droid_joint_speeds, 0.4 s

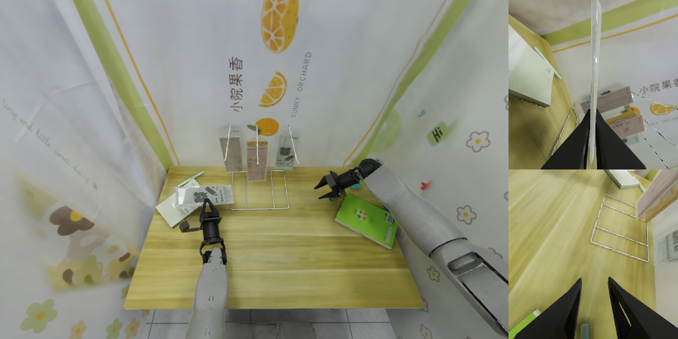R joints -28 -35 34 64 4 22 76, 603 -213 92, -6 72 -69, 94 27 20, 41. L joints -15 -6 2 -89 70 -17 19, 545 235 125, 97 23 11, -3 -34 94, 7. Torso joints -213. Base. Head 0 53. Camera 161 60 828, 61 -1 -79, -1 -100 0

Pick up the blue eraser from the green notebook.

[-0.28, -0.04, 0.20, -0.27, 0.34, -0.09, 0.22, 0.53, 0.21, -0.08, 0.08, -0.06, 0.49, -0.20, -0.94, 1.00, 0.000, 0.000, 0.000, -0.002, 0.00, 0.00]
